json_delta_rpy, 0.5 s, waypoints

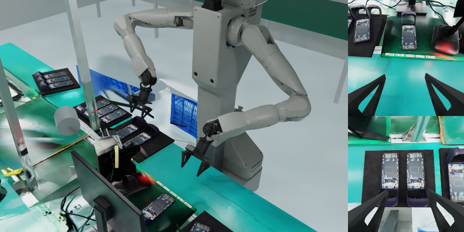R 479 -192 112, 50 0 -87, -2 -100 -1, 89. L 604 325 101, 71 3 -71, 4 -100 0, 90. Base. Camera 1572 1152 1276, -59 -57 -56, -69 72 0

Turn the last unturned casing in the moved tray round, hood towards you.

{"done": true}
